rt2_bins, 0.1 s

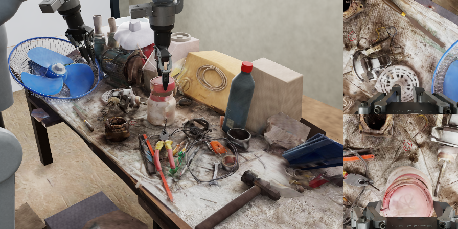R 525 -83 137, 0 0 -100, 47 88 0, 77. L 405 145 172, 26 -4 -97, -46 88 -15, 19. Camera -109 -893 627, 55 66 -51, 77 -64 0

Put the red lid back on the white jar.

0 128 130 128 128 128 131 165 128 128 128 128 128 128 212
